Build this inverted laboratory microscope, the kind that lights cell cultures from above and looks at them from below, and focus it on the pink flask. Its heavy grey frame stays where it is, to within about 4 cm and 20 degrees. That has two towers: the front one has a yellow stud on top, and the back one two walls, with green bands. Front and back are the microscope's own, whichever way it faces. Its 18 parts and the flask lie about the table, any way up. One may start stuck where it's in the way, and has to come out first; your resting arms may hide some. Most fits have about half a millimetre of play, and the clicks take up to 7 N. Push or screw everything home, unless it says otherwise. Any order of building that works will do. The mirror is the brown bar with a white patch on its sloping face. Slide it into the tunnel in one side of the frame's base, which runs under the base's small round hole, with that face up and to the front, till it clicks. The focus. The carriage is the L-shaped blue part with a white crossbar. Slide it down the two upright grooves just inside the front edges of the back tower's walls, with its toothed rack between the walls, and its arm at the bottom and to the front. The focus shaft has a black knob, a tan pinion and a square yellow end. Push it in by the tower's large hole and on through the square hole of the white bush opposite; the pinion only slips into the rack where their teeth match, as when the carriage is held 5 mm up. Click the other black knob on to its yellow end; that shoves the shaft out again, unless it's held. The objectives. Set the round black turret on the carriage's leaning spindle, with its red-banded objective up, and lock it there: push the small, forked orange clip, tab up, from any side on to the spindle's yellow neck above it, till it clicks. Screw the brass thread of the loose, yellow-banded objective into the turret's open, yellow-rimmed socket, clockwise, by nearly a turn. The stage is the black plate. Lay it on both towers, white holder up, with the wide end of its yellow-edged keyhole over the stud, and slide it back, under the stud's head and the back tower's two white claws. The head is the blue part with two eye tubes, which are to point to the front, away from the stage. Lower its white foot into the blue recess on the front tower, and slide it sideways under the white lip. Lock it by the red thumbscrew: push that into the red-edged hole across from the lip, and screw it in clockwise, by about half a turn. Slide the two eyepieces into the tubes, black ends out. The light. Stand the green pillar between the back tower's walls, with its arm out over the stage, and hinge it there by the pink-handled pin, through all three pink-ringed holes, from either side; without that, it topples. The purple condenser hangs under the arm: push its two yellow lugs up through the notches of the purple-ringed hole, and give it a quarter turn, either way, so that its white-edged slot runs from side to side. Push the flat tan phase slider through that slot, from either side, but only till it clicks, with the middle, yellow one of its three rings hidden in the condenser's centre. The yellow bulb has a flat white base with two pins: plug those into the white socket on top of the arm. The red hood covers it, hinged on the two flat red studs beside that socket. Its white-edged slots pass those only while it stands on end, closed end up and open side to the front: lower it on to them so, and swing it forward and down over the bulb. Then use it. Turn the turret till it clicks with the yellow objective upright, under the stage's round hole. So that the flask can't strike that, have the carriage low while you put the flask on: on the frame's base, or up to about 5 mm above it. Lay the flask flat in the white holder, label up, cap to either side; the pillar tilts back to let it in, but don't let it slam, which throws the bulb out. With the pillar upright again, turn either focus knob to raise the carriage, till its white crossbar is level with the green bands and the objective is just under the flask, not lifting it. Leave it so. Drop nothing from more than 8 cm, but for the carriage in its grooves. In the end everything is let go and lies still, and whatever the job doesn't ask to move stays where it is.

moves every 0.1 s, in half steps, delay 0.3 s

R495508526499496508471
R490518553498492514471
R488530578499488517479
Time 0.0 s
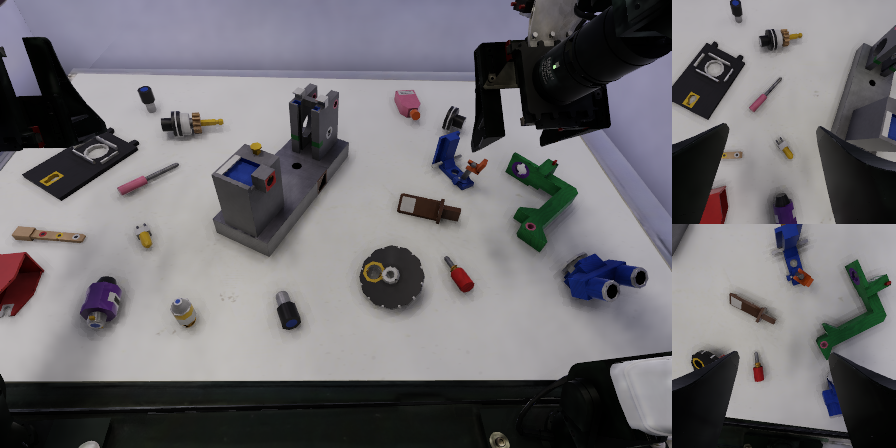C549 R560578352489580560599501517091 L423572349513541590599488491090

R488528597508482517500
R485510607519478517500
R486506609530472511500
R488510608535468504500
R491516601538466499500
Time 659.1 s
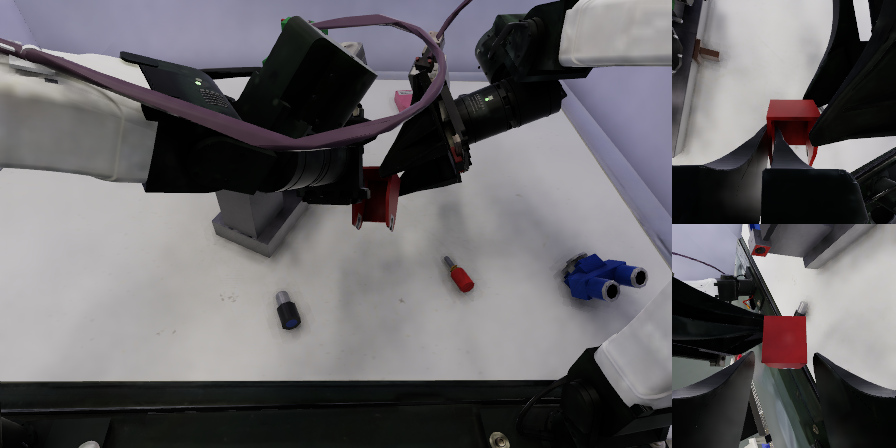C549 R520582336410542492537586534059 L513585337542557570591469470004

R500500500500500500460
R501502503501500498460
R501502503501500498460
R501502503501500498460
hold
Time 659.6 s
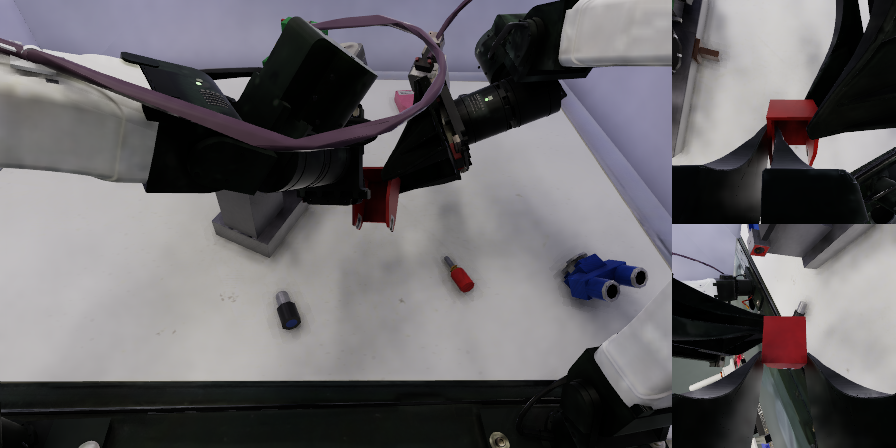C549 R520582336410543492538586534041 L513585337542557570591469470004

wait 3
L499502502500500500520
L497506503499500502520
L497506501499500502518
R498494499 L499506502
R496492498498500506490 L490494487
R496492498498500506490 L482482475
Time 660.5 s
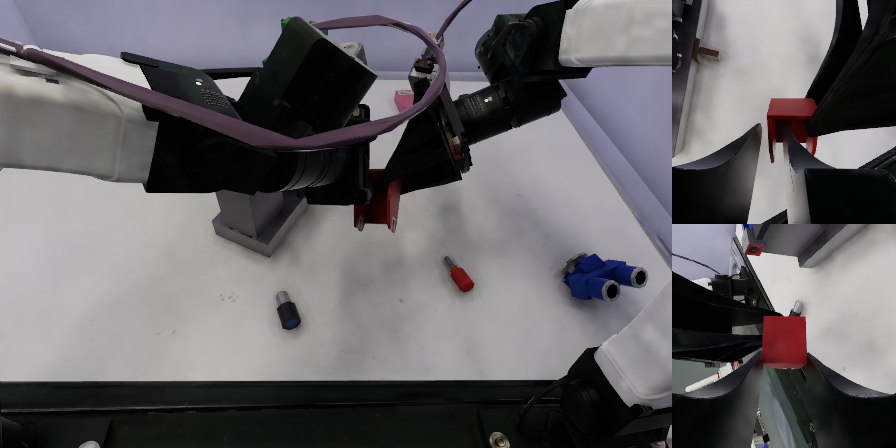C549 R521583336411545492540585535041 L513585337542557570590469470022

R496492498498500506490 L476474464
R496492498498500506490 L470462459
R496492498 L473470467
R496492498 L476486481
R496492498 L477504492500494504500
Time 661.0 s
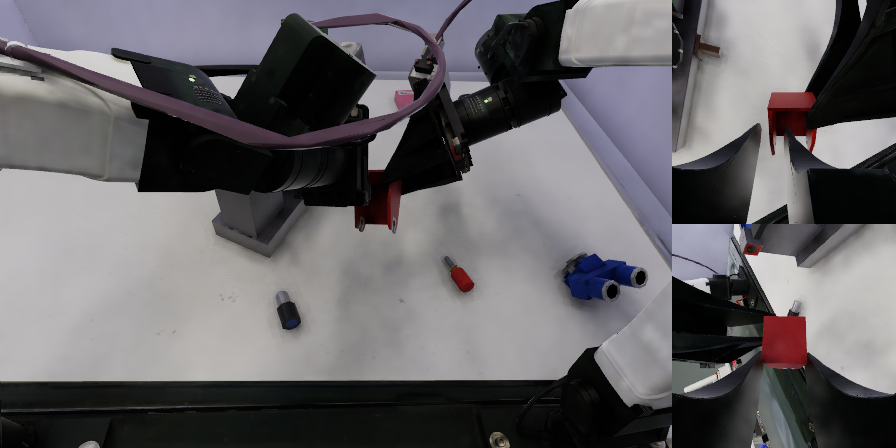C549 R521584336411545493540585535041 L512583335543558569590469470023

R496494498 L480512496499494506500
L482512497500496504500
L482512497500496504500
L482510497500496504500
L485510496
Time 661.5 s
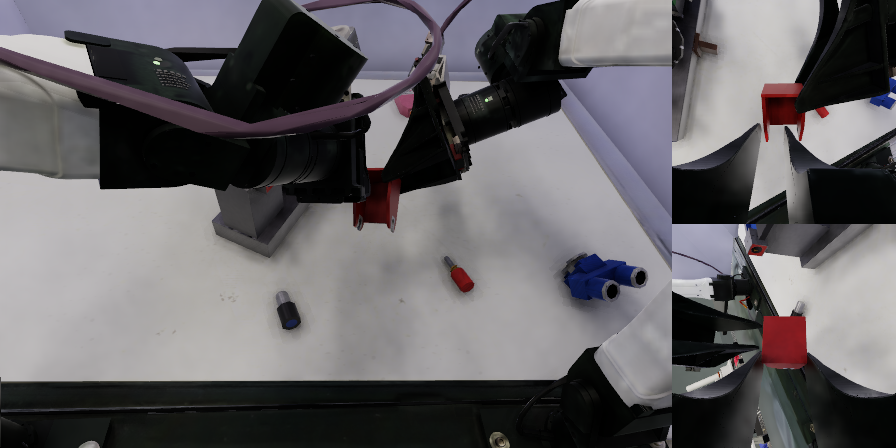C549 R520583336410543492538586535041 L511579332544557570589467469023

L489510495
L494508498
L498506499
hold
hold
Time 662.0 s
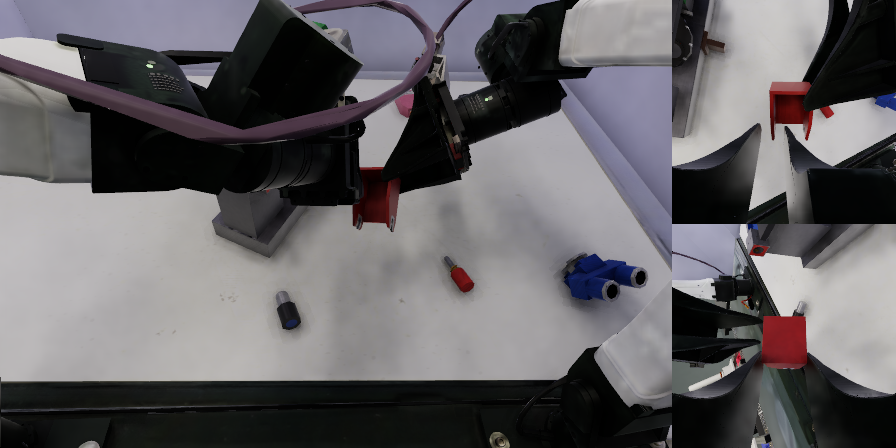C549 R520582336410543492538586534041 L509580331542557571591469471023

hold
L483490514507508499500
L467478527516516498500
L451464542527524494500
L448444560538532488500
L475446548533530488500
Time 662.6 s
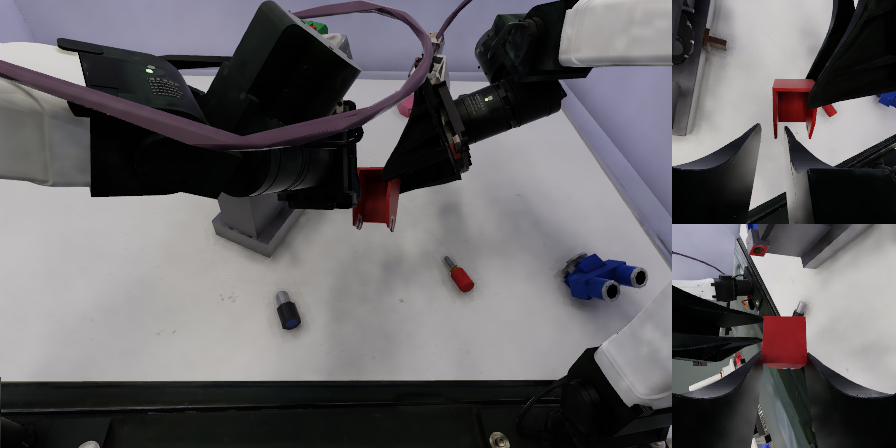C549 R520582336410543492538586534041 L508581331542558570591470470023

R492474508509496495490 L487446546538532488500
R486446513517494492490 L494448545542536490500
R486444513515494491490 L496460535534532491500
R485438504516492487490 L487456540536526492500
R490440493516494483490 L496446535537528490500
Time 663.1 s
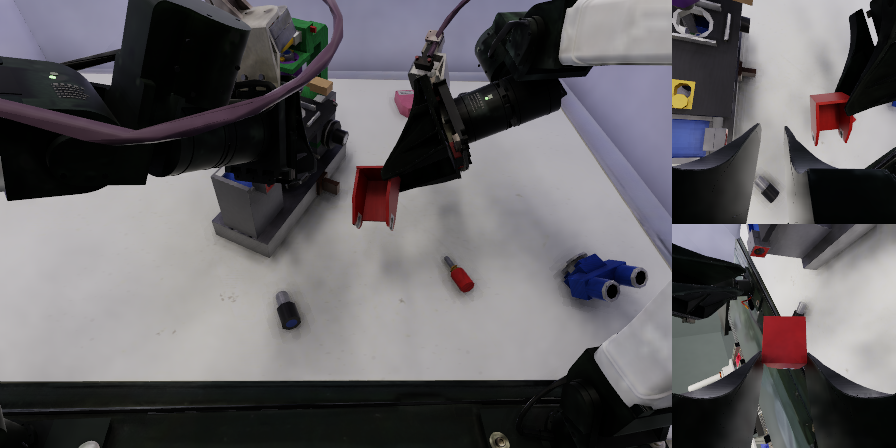C549 R519579338410543493537585538041 L496576340552544573586474456023

R488428493519492480490 L492446538539528491500
R493444491516494483490 L493454532534522493500
R493444501524498484490 L489452536538524492500
R493448510530502487490 L483450540545528491500
R494456515527504488490 L482452538541526491500
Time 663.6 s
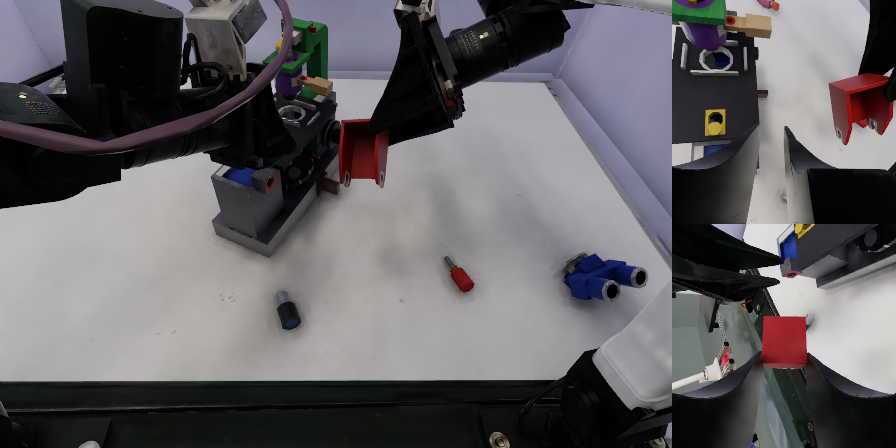C549 R514566341412546494537578550041 L489573346557534575582479446023

R490452533531506489490 L481452540543526492500
R489452552531508489490 L488448534544530493500
R485450570535510489490 L482454538545530496500
R483448571536508487490 L471466542545528497500
R484454567531508483490 L473474538544528499500
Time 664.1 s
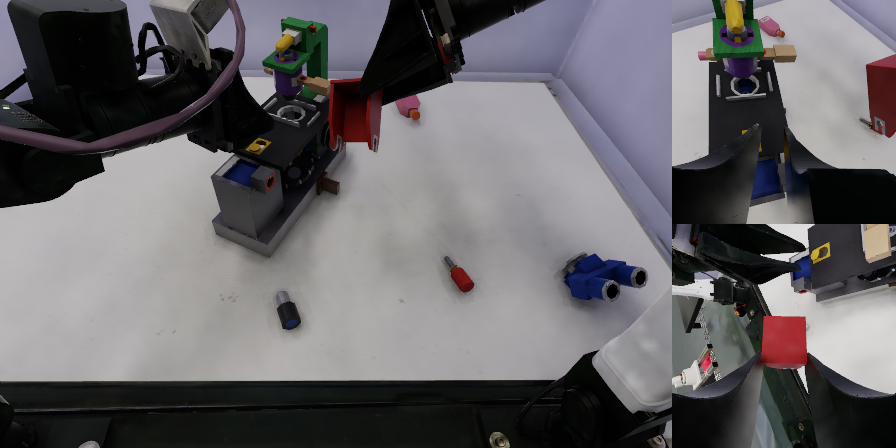C549 R512555343413549500539568563041 L483570353564520574577486438023

R484452563530508480490 L472476534545530502500
R494474545519508482490 L487476520539526501500
R493476541524508480490 L482472521542528503500
R493476541527508479490 L475474522545528506500
R493476543528506480490 L470478524543526507500
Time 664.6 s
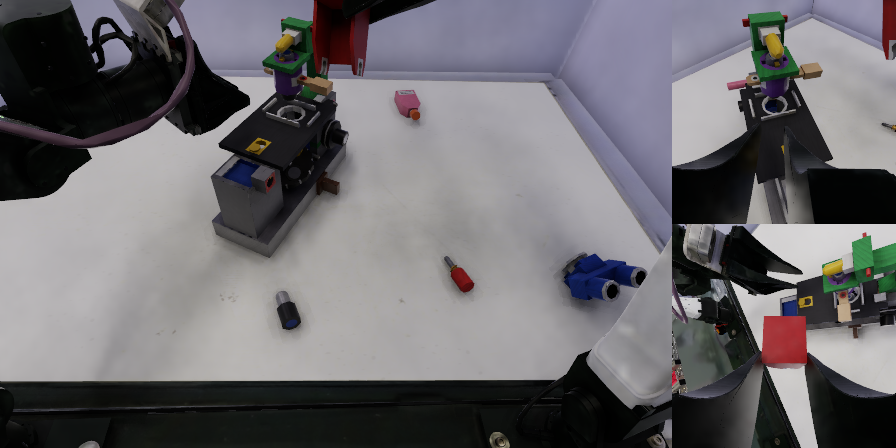C549 R507538354414549514541549577041 L474567362570506571571498430023

R484480556536506483490 L465484531546526509500
R480490566540506482490 L469480532552530511500
R470504585543506486490 L480478550556532511500
R462512599545506491490 L490472568561532511500
R470520589535506494490 L505456559557528509500
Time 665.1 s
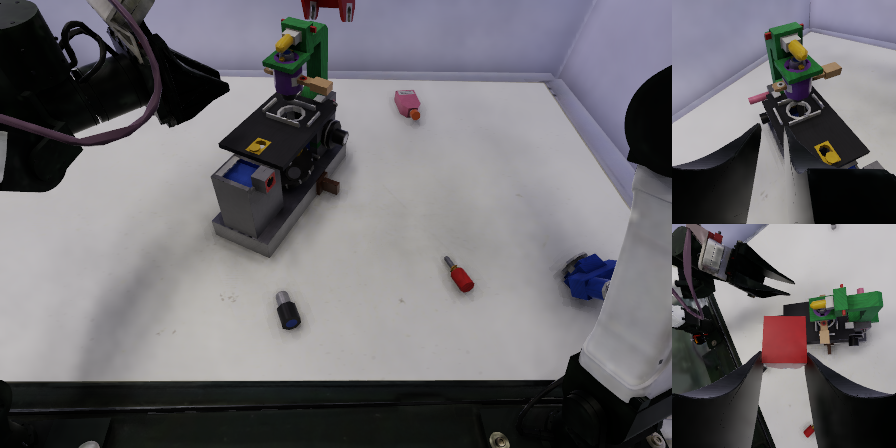C549 R503528360416548524543532585041 L467566368576495564565512425023

R475516587537506496490 L520458559553526508500
R475518583532506496490 L528466560548522505500
R476522577529506497490 L533476569543520506500
R477522568525506498490 L540494569533516505500
R480526561520506498490 L543500558524512504500
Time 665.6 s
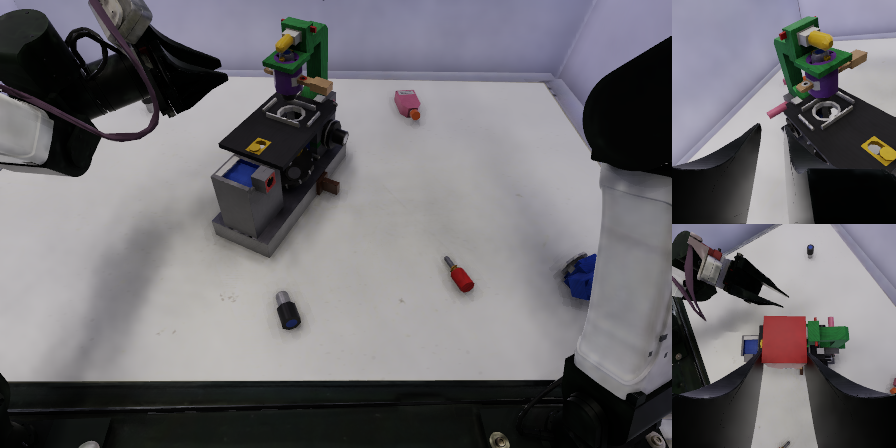C549 R497528370416544533542513590041 L466567380585484550553532421023

R486518553520508498490 L541494542522510505500
R488522549519508497490 L538494534518508503500
R492524544517508496490 L530496532514506504500
R495512537516508498490 L522496529512504503500
R500510530518508499490 L515500522510502502500
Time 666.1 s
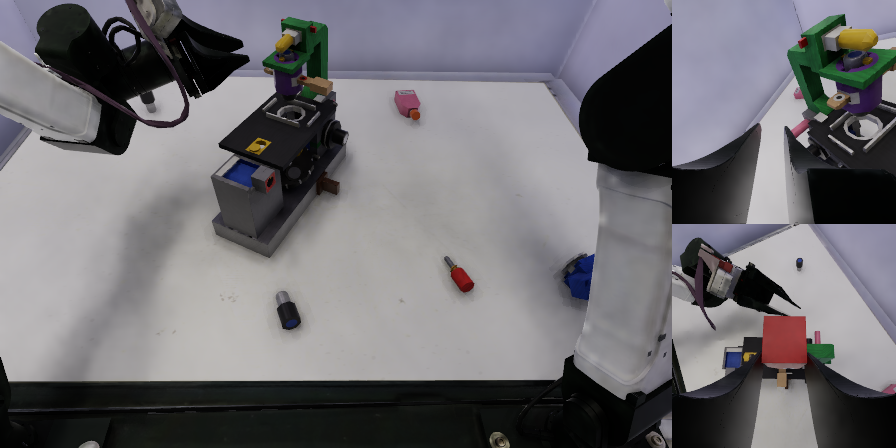C549 R493531377416541535542507591041 L472568391588480544548541422023

R502508525516508498490 L509504515506502502500
R502504520516508498490 L504504515
R504494517518508499490 L503504514
R503490512517506501490 L503504514
R504492511517506501490 L503504512
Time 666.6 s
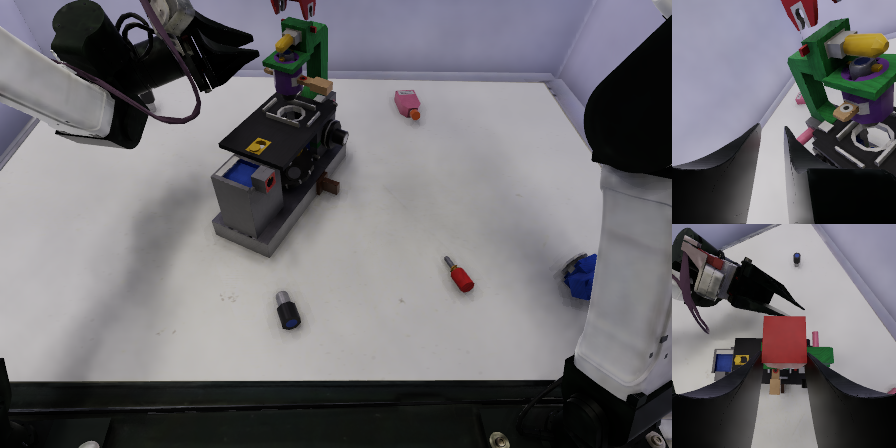C549 R492538379416542535542507591041 L474567393588479542547543423023

R503492512517508501490 L502502505
R505496513515508500490
R505492513515508500490
R505488513513508499490
R505488513513508499490
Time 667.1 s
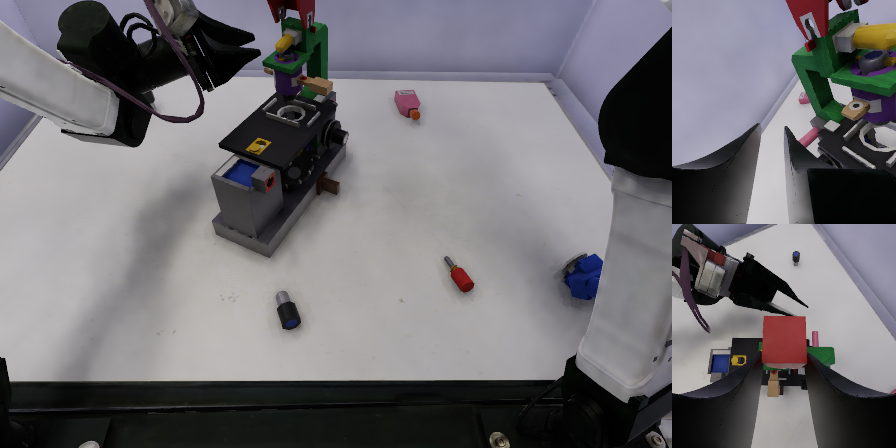C549 R492540379416541536542506591041 L475567395588478542547545424023

R505488513512508498490
R505488513512508498490
R505488513512508498490
R505490513512506498490
R505490509509504499490
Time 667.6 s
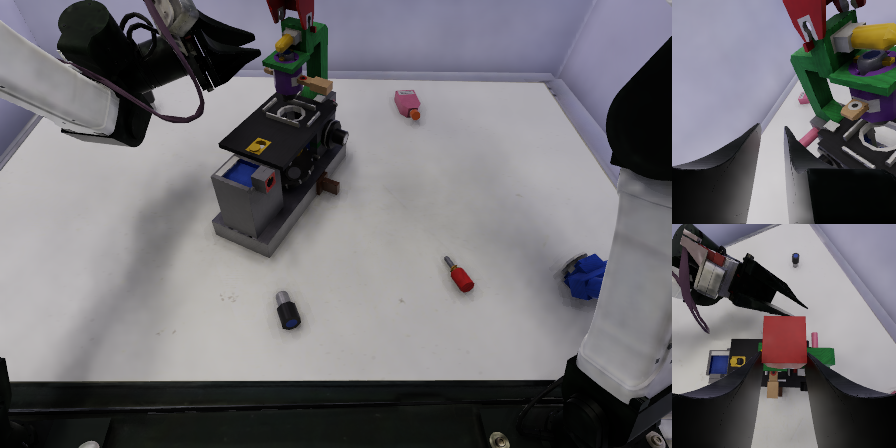C549 R492540379416540536542505591041 L475567395589479541546545424023

R504494506507502499490
hold
hold
R500504500
R499504497
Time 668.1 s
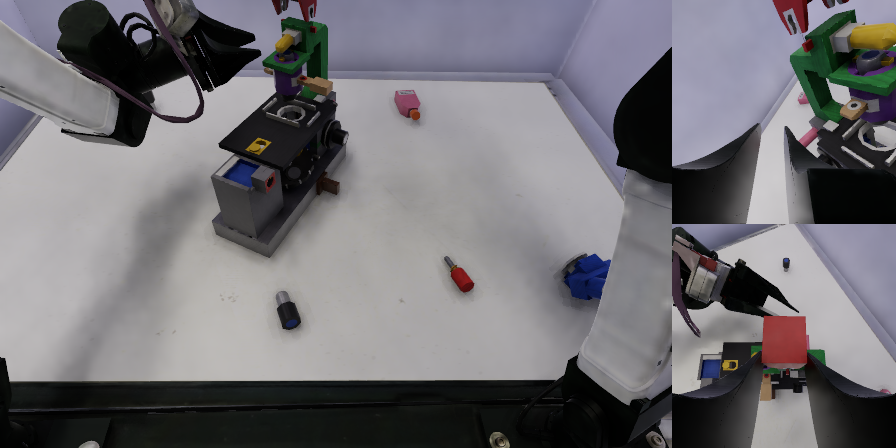C549 R492539381417539541544500590041 L475567394589479541546545424023

R499504497
R499504497
R499504497
hold
R499504497
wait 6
R499504497
R500504496
R498506495498496499490
R499506493
R499502493501494498490
R499502493
R499502493503494497490
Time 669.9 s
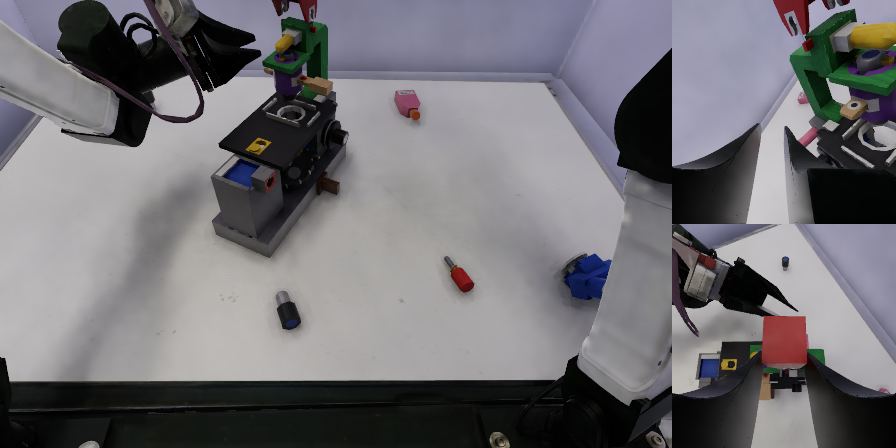C549 R492539381418539541544500590041 L475568394589479541546545424023

R499502493503494499490
R499502493
R498500495
R500496496
R500494496
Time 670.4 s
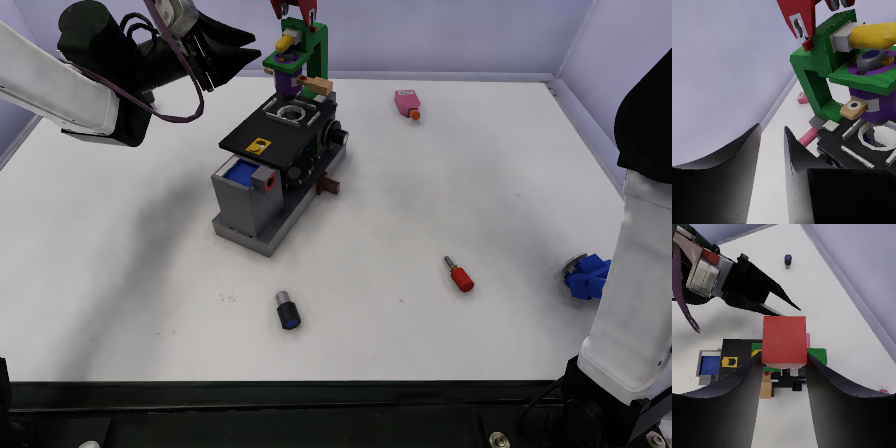C549 R492540380417540539542499591041 L475568394589479541546545424023

R500494496
R500494496
R499494497
R501494498
R500494500
R502496501
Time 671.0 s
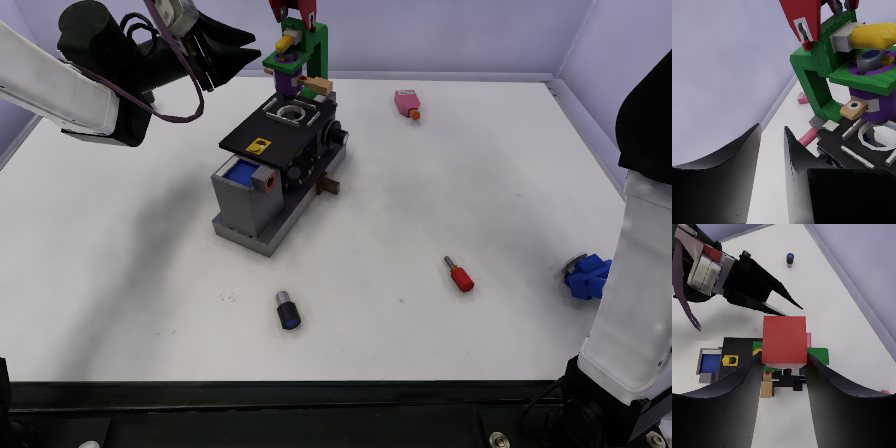C549 R492541380417540538541499591041 L475568394589479541546545424023

R502496501
R502496501
hold
hold
hold
hold
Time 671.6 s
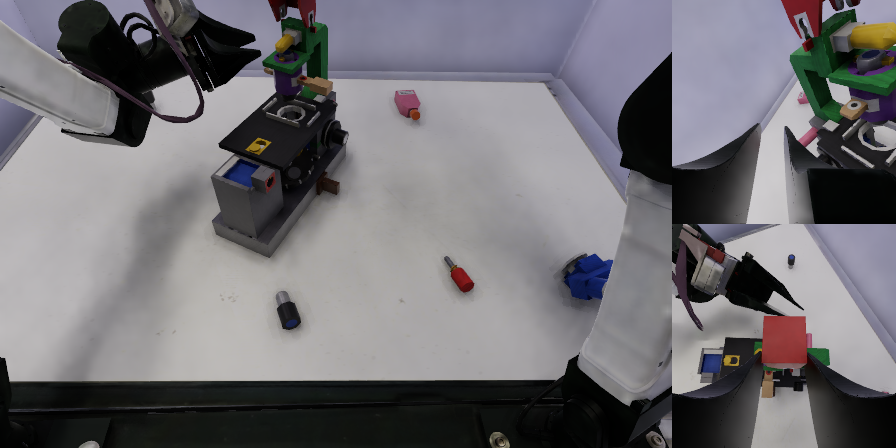C549 R492540379416540538541499591041 L475568394589479541546545424023

R500500504
R500500504501502498490
R502500505503502497490
R502500505
R502500505
R502502505
R502500505
R502500505
hold
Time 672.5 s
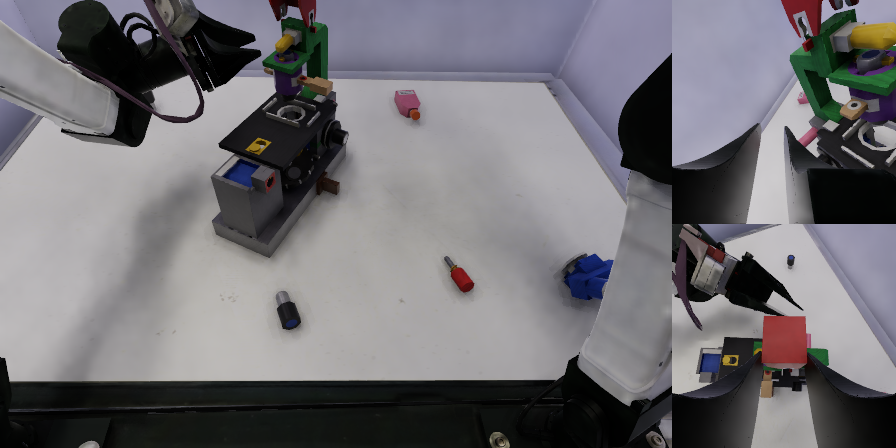C549 R492540379416540538540497592041 L475568394589479541546545424023

hold
hold
hold
hold
R497498501
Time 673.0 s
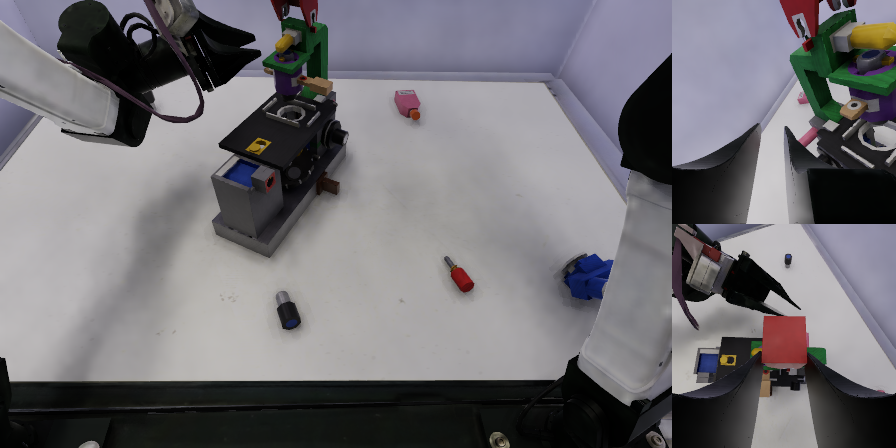C549 R492540380417540539541497591041 L475568394589479541546545424023

R497498501
R497502503
R497508503
R497512503
R497514503
R497518501
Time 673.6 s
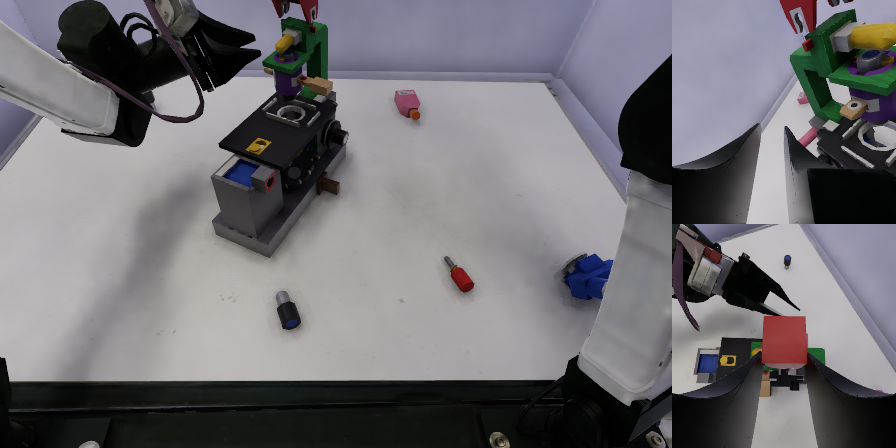C549 R492539380417540539541496591041 L475568394589479541546545424023

R498520504
R498520504
R498516504
R498514504
R498514504
R499510502
hold
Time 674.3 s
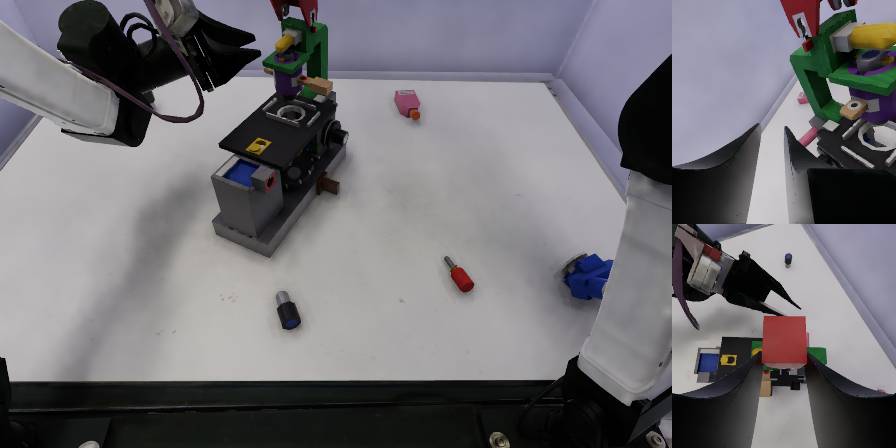C549 R492540380417540539541497591041 L475568394589479541546545424023

hold
R499496497
R500494496
R501494498
R501494498
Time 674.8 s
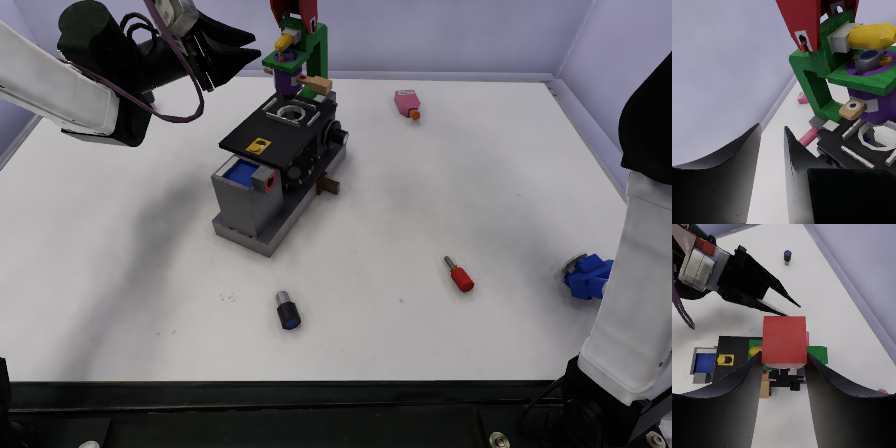C549 R492543380418541539542497591041 L475568394589479541546545424023

R499494497
R499494497
R499494497
R501494498
R501494498
R499494497
R498494499
R500494500
R500496500
R500496500
R500496500
R500496500
R498496499
R500496500
R501498498
R501502498
R501506498503498503490
R501510498
R500516500
R498518499
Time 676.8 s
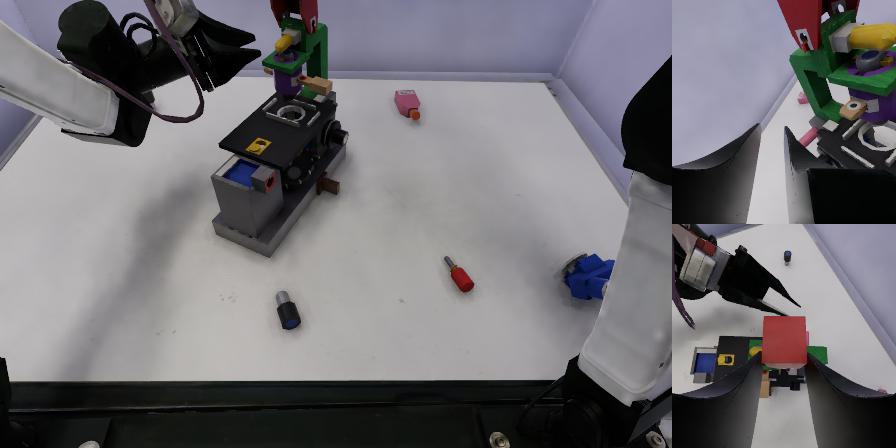C549 R492542380418541539542496591041 L475568394589479541546545424023

R496520498
R496520498
R497520501
R497520501
R499520502
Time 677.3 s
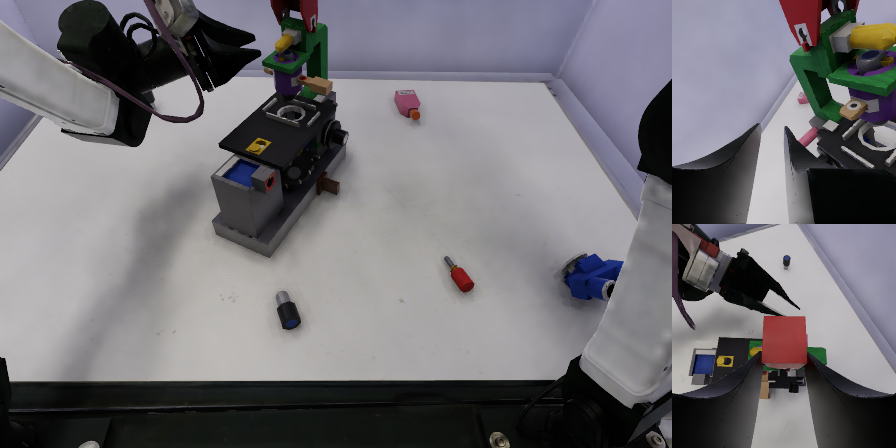C549 R493542380417538540541495591041 L475568394589479541546545424023

R498520499
R500520500
R500520500
R500518500
R500518500
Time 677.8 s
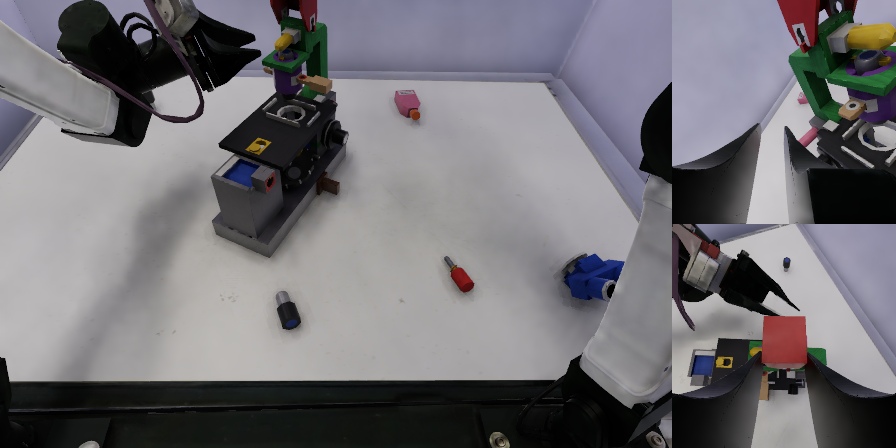C549 R492542380416537540541494591041 L475568394589479541546545424023

R500516500
R500516500
R500516500
R500516500
R500516500
R500514500
R500514500
R500514500
R500514500
R500514500
R500514500
R500514500
R500512500
R500512500
R500512500
R500510500496502498490
R500508500
R500508500496506498490
R500506500496506498490
R500508500496506498490
R500510500
R497496501
R498498499
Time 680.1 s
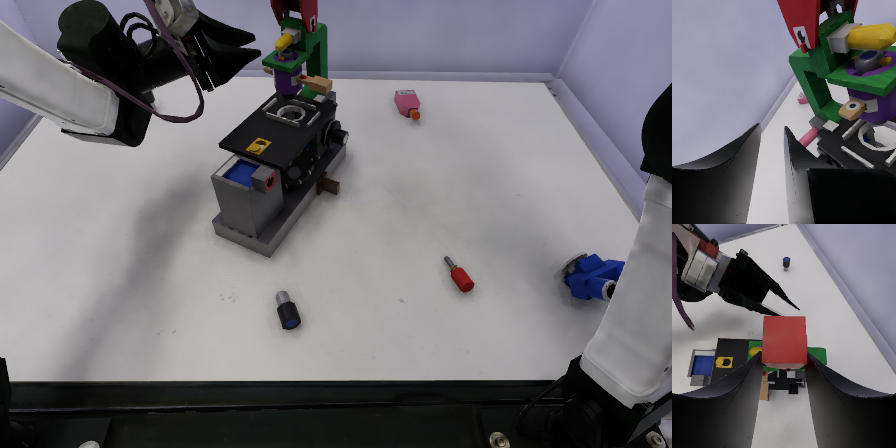C549 R493543380417538540541496591041 L475567394589479541546545424023

hold
hold
hold
hold
R497496497509504499490
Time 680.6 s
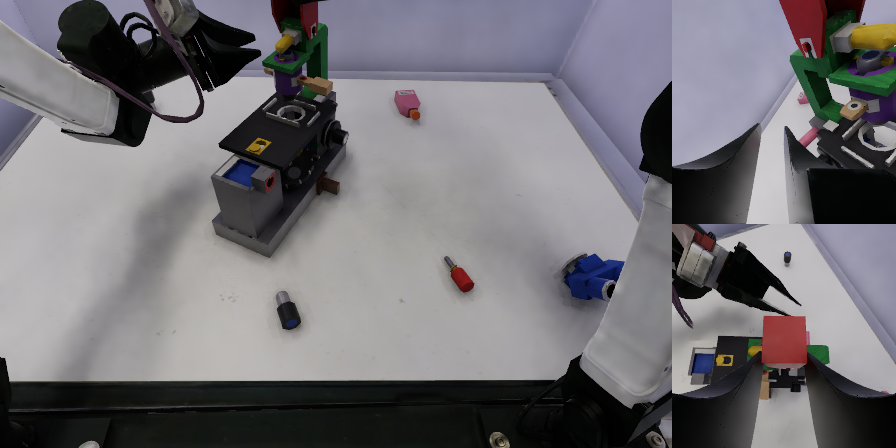C549 R493544380417539540542496591041 L475567394589479541546545424023

R496494494515504496490
R493494491524504491490
R492496488532504486490
R491498485538502484490
R492498483541502481490
R491500485541502481490
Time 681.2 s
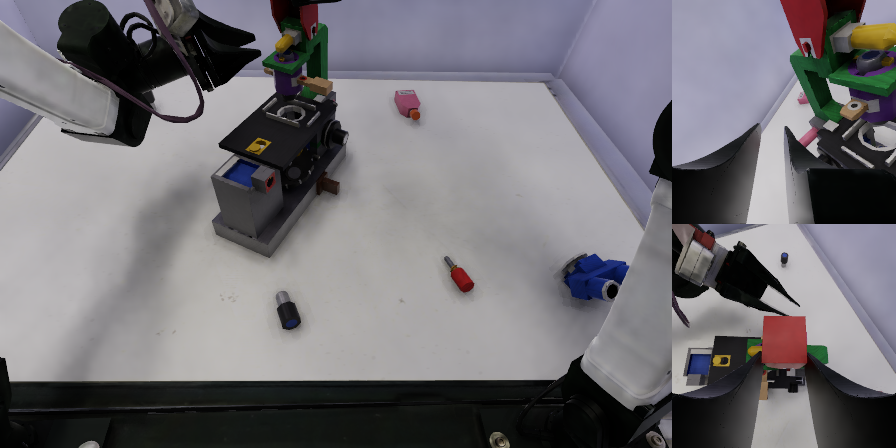C549 R492544379418538542542491590041 L475567394589479541546545424023

R491500485541502481490
R491500485540502482490
R493500486540502482490
R493502486540502482490
R493502486540502482490
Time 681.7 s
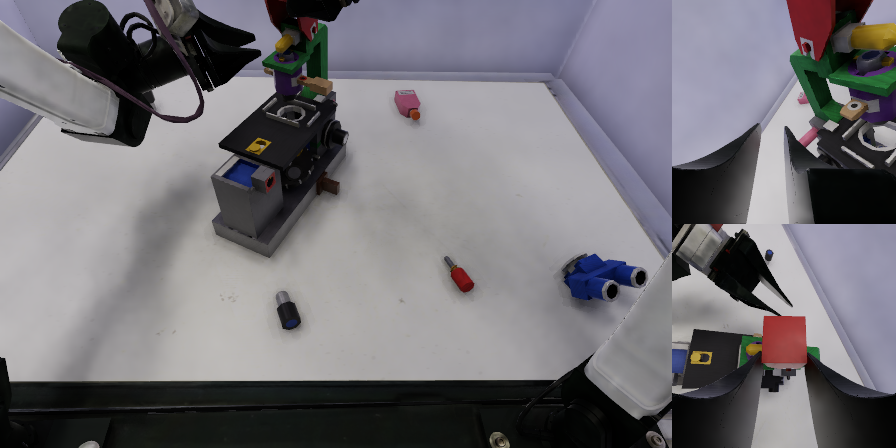C549 R491546377422537551540466585041 L475567394589479541546545424023

R495502487540502482490
R495502487539502484490
R495502487539502484490
R495504487539502484490
R497504488539502484490
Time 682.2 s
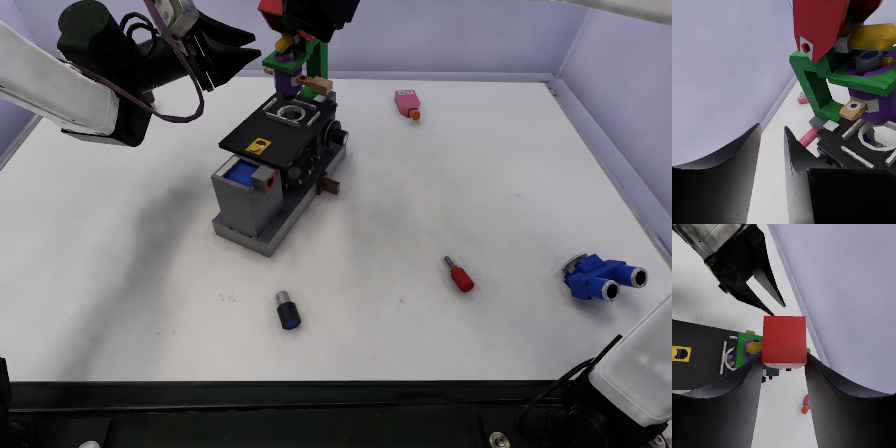C549 R490548374427533560533441573041 L475567394589479541546545424023

R497504488539502484490
R498504488539502484490
R498504488539502486490
R498504488539502486490
R498504488539502486490
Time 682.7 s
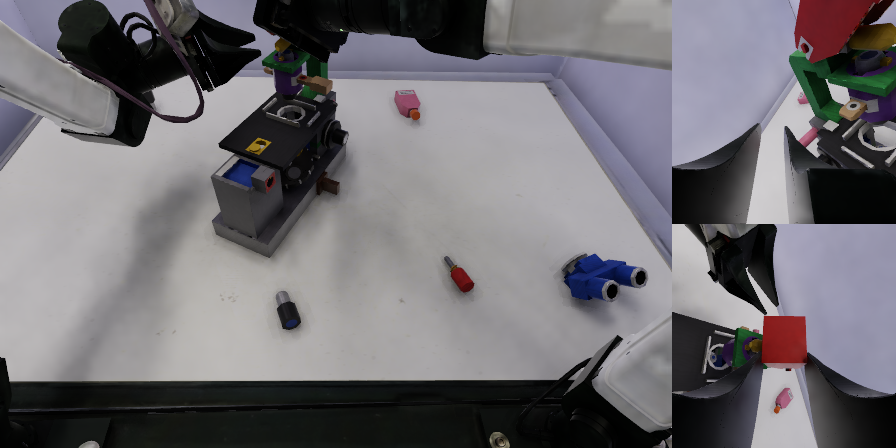C549 R489550373430527566526423559041 L475567394589479541546545424023

R499504491536502487490
R499502491533502488490
R501498492525500491490
R502496494520502493490
R502492494513502499490
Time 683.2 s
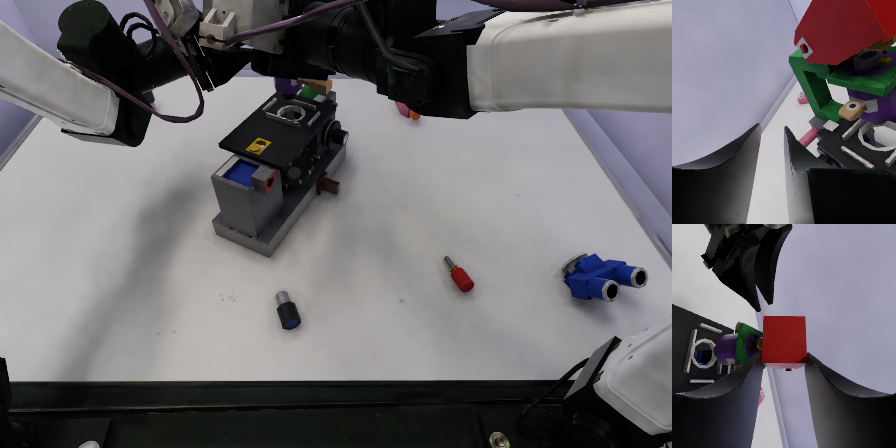C549 R488553371433518572515408537041 L475567394589479541546545424023

R502490496510502502490
R502490496507502503490
R501488498505502504490
R501488498
R501488498
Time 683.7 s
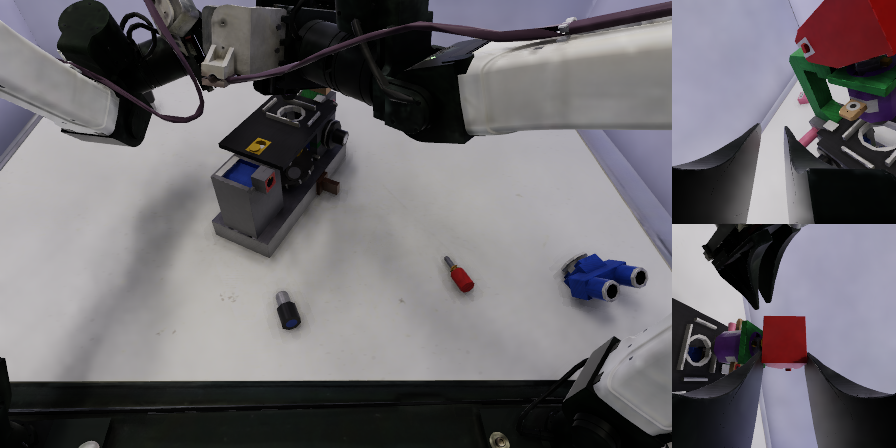C549 R488554371433516572511405531041 L475567394589479541546545424023

R503488499
R503488499
R503488499
R501488498
R503488499
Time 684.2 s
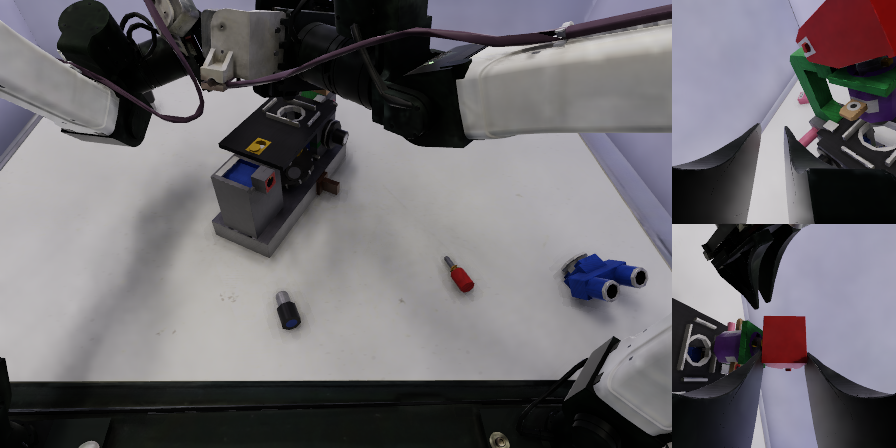C549 R488555371433515573511405530041 L475567394589479541546545424023

R503488499
R502490501
R500490500
R500490500
R500490500
R502490501
R500490500
R500490500
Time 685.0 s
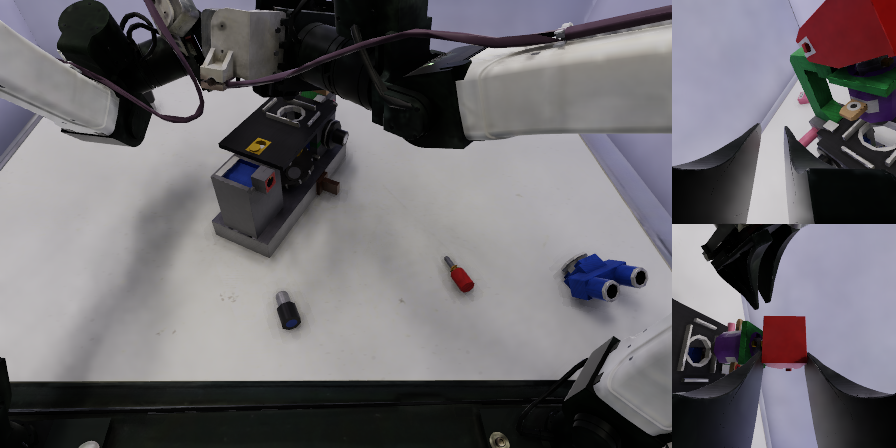C549 R488555371433515573512405530041 L475567394589479541546545424023

R500490500
R502490501
R500492500
R500492500
R500492500
R500492500
R500492500502500501514
R500492500502500501511
R500492500502500501511
R502490501
R502488501
R502488501
R502488501
R502488501
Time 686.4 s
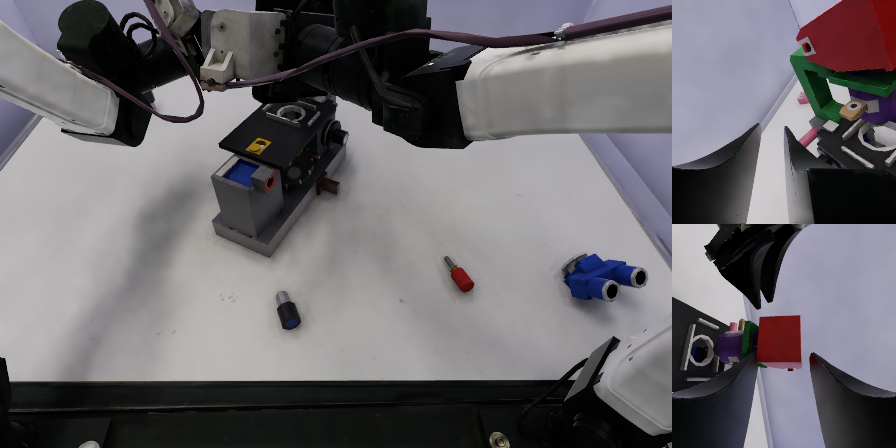C549 R488555370433516573512406531052 L475567394589479541546545424023

R509488493
R515490485
R527490472
R536498463
R552510459490506502500
R565518460480510507500
R571534472468518514500
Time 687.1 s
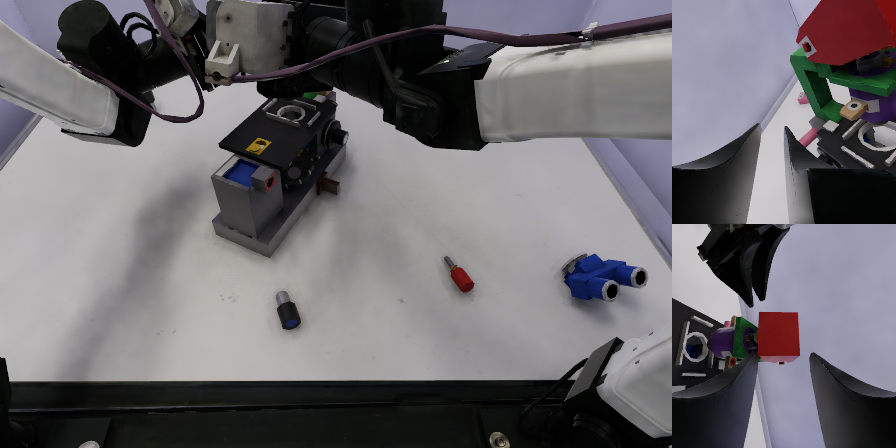C549 R490551368433512573514405529052 L475567394589479541546545424023

R574548486459526519500
R571560498453530523500
R575570508448534524500
R580568511450536526500
R582560507451538529500
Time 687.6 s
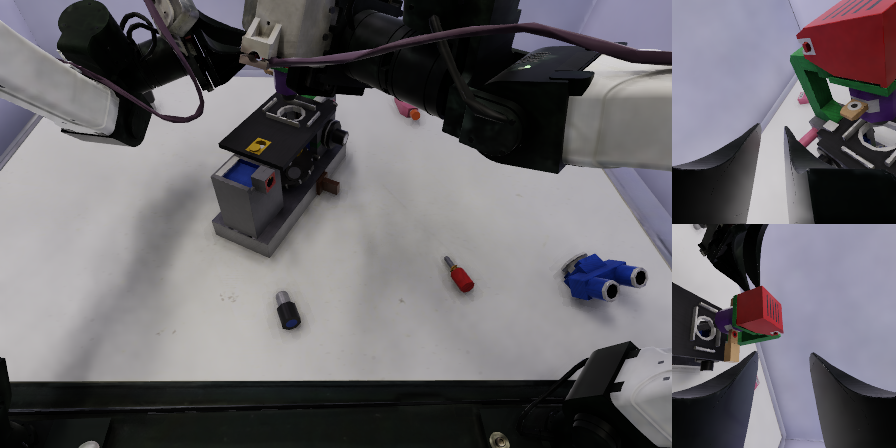C549 R500547359434511575525410535052 L475567394589479541546545424023

R581554504454538530500
R581552504455538533500
R580552502459538535500
R580554502459538535500
R579552499461538535500
